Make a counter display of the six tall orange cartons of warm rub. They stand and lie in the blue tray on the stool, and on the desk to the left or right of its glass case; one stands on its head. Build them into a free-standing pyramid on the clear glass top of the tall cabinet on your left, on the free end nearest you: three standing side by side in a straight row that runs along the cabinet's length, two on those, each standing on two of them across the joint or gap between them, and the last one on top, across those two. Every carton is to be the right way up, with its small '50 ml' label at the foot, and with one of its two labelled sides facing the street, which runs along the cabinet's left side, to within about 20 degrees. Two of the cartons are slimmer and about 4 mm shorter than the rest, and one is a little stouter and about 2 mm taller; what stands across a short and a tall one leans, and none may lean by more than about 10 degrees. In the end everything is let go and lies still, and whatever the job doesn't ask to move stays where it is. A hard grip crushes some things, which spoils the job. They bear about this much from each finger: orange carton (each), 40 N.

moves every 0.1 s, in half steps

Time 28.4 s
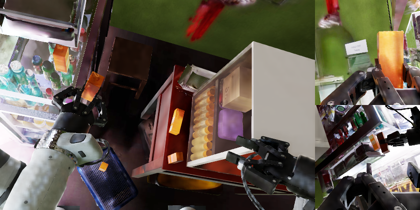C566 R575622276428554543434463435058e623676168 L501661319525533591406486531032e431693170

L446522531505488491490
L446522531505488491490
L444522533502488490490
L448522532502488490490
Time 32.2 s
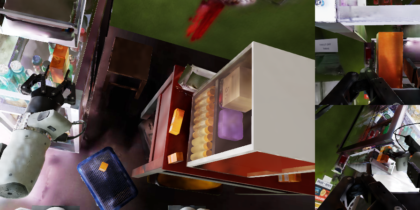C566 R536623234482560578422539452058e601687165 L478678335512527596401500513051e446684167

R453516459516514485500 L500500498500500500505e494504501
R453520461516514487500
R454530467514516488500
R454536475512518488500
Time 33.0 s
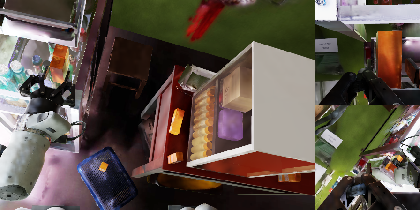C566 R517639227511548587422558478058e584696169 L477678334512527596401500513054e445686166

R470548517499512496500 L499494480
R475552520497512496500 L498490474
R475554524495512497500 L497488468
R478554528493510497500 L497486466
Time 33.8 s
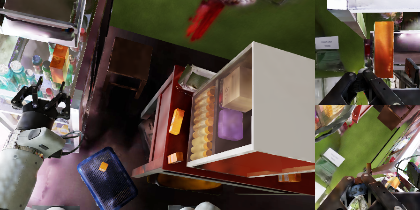C566 R509663239527555579422561484058e575704173 L476673324512527596401500513054e439698159

R486556530488504502500 L504502501
R488556530488504502500
R490558528488504502500
R492560526488504502500
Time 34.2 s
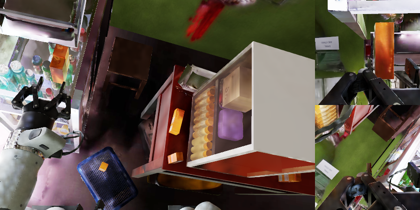C566 R508674245530561573421559482058e574707173 L476673324512527596401500513054e439698160

R492558526486502502500 Le493500505
R493560523484502504500 Le491502505
R495560523486502504500
R497562521487500506500
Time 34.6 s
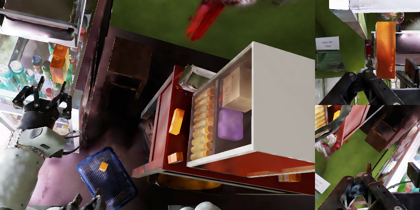C566 R507688251531570564420556478058e572710172 L477673324512527596401500513054e438698160

R497566519485500506500
R499562520485500506500
R499562520487500506500
R498566516485500506500
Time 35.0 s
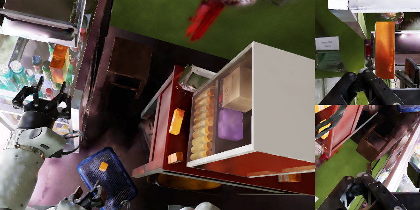C566 R507702256529578556418550473058e573713170 L476673324512527596401500513054e438699160

R500566514485500508500
R502562514485500508500
R504564514485500508500
R504566512487500508500
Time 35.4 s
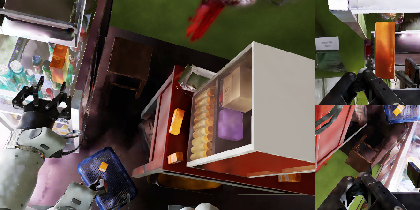C566 R508716260526585546415543469058e574715168 L476673324512527596401500513054e438699160

R504566512487500510500e519500479
R506568511487500510500e523494478
R507564507487500510500
R507562509487502510500
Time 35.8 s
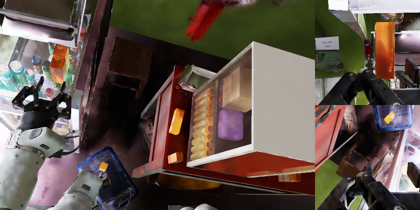C566 R511729262521590537412534466058e577716165 L476673324512527596401500513054e437699160

R507566509488502512500
R510566513488502512500 Le489504506
R513564508490502512500e521498481 Le489504506
R515564508492502511500e523494480
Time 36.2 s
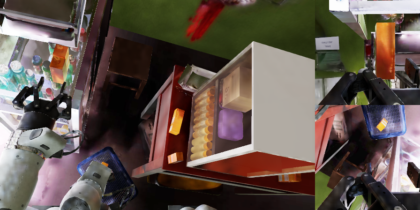C566 R514743265516595528409525466058e578717162 L476673324512527596401500513054e436699161

R513564506492502511500
R518562509492504511500
R518562511492506511500
R518562513494506511500
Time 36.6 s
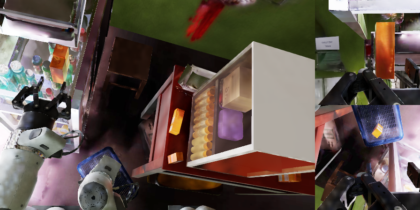C566 R518756268510597521406516469058e581718160 L476673324512527596401500513054e436700161

R520560511496506511500e518496485
R524560510496508511500e520494485
R524558510496508511500
R524556514498508510500
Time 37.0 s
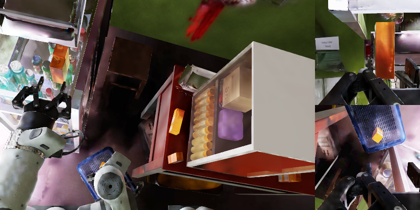C566 R524769271505598517404509475058e583718158 L476673324512527596401500513054e436699161

R525558516500510510500
R529556516500512510500e511502490
R529554518501514508500e511496492
R527554518501514506500
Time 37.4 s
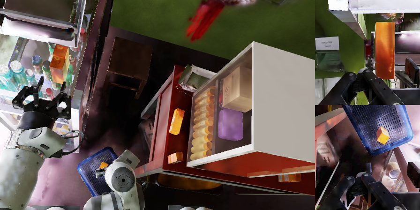C566 R531780276501599517401504485058e584720157 L476673324512527596401500513054e436699161

R525554518503514506500 Le491504505
R524558523505516505500 Le489504506
R522558523507518503500
R522558523504518501500e494504503
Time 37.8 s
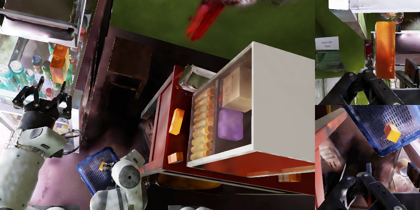C566 R538792281502598520400502498058e582724157 L476673324512527596401500513054e435699161

R509560521506520501500e489500510
R501564518506522501500
R496564515506522499500
R485566508506520499500
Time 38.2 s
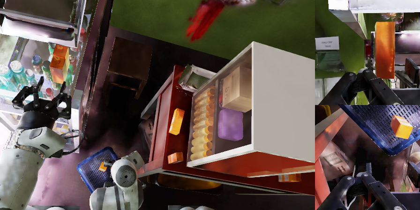C566 R540805285506597523401503514058e579727158 L476673324512527596401500513054e435700161

R470566503504518499500e480510515
R465564497504516499500e482502517
R460558492502514502500
R462550490500512502500
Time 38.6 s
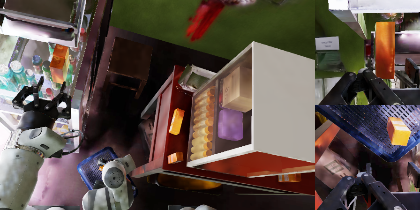C566 R535816285509597524403503525058e576730161 L476673324512527596401500513054e435700161

R463546485502510502500
R470536488502508502500e493498507
R474526488e493486509
R476518490498504502500
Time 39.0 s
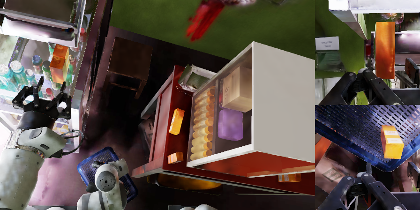C566 R530825283509597524405501531058e574731162 L476673324512527596401500513054e435700161

R480514491
R482514491500502502500 Le491504505
R484512490 Le489504506
R484510490e498490502
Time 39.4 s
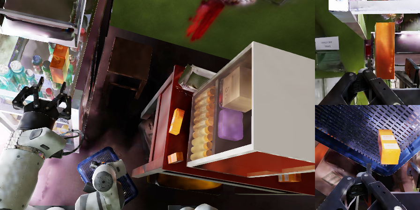C566 R528827282509597524406501533058e574731163 L476673324512527596401500512054e434701162

R484512490500502502500e497488505
R482512491
R487506494
R491502495
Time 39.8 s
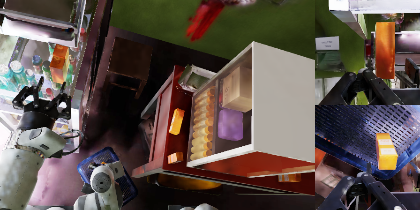C566 R526829281509597524406500534058e573730164 L476673324512527596401500513054e433701162

R495498495
R495498495
R495498497
R496500499
R495500497
R495500497
R495500497
R495500497
R495500497
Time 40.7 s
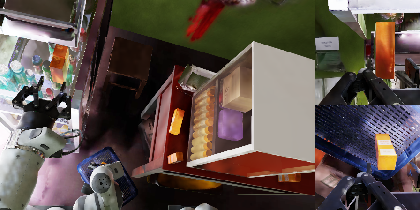C566 R526829281509597524406500534058e573730164 L476673324512527596401500513054e433701162

hold
hold
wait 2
R500518502
R499538506
